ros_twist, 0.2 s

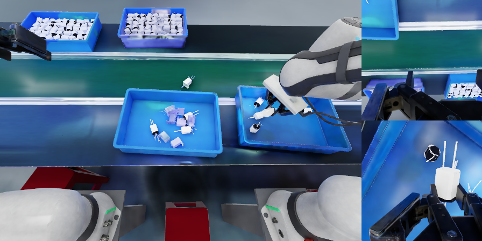R 357 -328 121, -3 2 -100, 87 49 -1, 31. L 344 399 387, 44 2 -90, -1 100 2, 88. Camera 35 52 655, 46 -2 -89, -1 -100 2

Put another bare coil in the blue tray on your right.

right_twist: {linear: {x: 0.005, y: -0.145, z: -0.102}, angular: {x: 0.00, y: -0.01, z: 0.02}}
right_gripper: {position: 0.000}
left_twist: {linear: {x: 0.000, y: 0.000, z: 0.000}, angular: {x: 0.00, y: 0.00, z: 0.00}}
left_gripper: {position: 0.088}
